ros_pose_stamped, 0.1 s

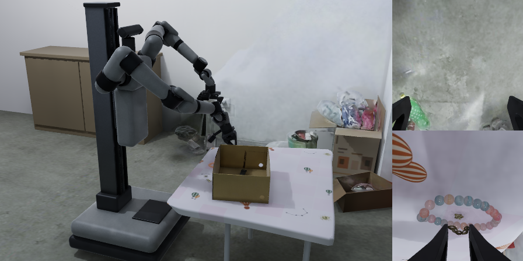R 442 220 41, 41 11 -91, -25 97 0, 20. L 247 410 172, 0 0 -100, -100 -2 0, 89. Camera 917 -1654 830, -32 88 -34, 94 34 0
right_pose: {position: {x: 0.4424, y: 0.2199, z: 0.0406}, orientation: {x: -0.124, y: 0.968, z: 0.027, w: 0.215}}
right_gripper: {position: 0.0195}
left_pose: {position: {x: 0.2466, y: 0.4097, z: 0.1718}, orientation: {x: -0.716, y: 0.699, z: 0.000, w: 0.002}}
left_gripper: {position: 0.0893}

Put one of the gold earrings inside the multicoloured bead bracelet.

right_pose: {position: {x: 0.4450, y: 0.2284, z: 0.0388}, orientation: {x: -0.126, y: 0.968, z: 0.030, w: 0.213}}
right_gripper: {position: 0.0000}
left_pose: {position: {x: 0.2464, y: 0.4097, z: 0.1718}, orientation: {x: -0.716, y: 0.698, z: -0.001, w: 0.001}}
left_gripper: {position: 0.0891}
